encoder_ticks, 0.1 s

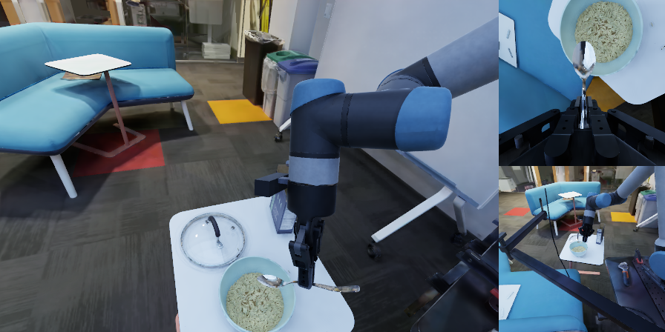R joints -155 -62 109 -118 -68 -6, 340 410 179, -45 20 -87, 36 -85 -38, 7. Camera 228 639 543, 65 -49 -59, -53 -84 11
288,1347,3291,709,1271,1983,7

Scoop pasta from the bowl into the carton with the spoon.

300,1365,3278,723,1272,1955,0
